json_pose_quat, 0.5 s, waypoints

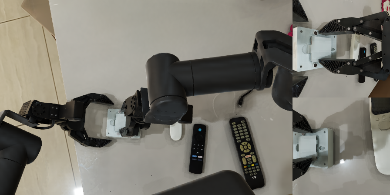R 325 67 40, 9 30 -95, -96 28 0, 52. L 333 96 15, -23 -79 -57, -96 28 0, 104. Camera 157 44 1074, 21 -5 -98, -23 -97 0
{"right": {"position": [0.325, 0.067, 0.040], "rotation": [0.129, -0.593, 0.789, 0.094], "gripper": 0.052}, "left": {"position": [0.333, 0.096, 0.015], "rotation": [0.369, 0.532, -0.710, 0.278], "gripper": 0.104}}

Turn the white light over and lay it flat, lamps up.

{"right": {"position": [0.324, 0.067, 0.052], "rotation": [0.128, -0.594, 0.789, 0.094], "gripper": 0.065}, "left": {"rotation": [0.370, 0.533, -0.709, 0.277], "gripper": 0.041}}
